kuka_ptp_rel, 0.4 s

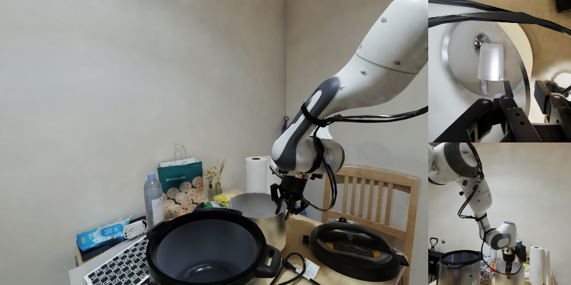R joints -4 26 -6 -121 28 161 -135, 632 -121 153, 29 5 -96, -94 -17 -29, 33. Camera 201 468 535, 81 -57 -16, -58 -81 -5

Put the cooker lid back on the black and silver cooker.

PTP_REL {A1 -0.01, A2 -0.03, A3 0.05, A4 -0.04, A5 -0.04, A6 0.01, A7 0.07}
GRIP(32.0)
